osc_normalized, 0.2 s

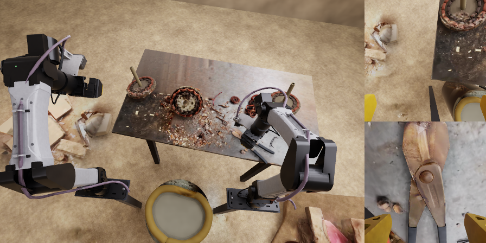R 255 -304 51, 1 -1 -100, 80 -60 1, 69. L 278 350 298, 46 0 -89, -2 -100 0, 94. Camera -108 -10 855, 46 2 -89, 7 -100 2

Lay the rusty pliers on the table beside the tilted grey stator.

[-0.003, 0.002, -0.138, 0.000, 0.005, -0.001, -0.43, 0.000, 0.000, 0.000, 0.000, 0.000, 0.000, -1.00]
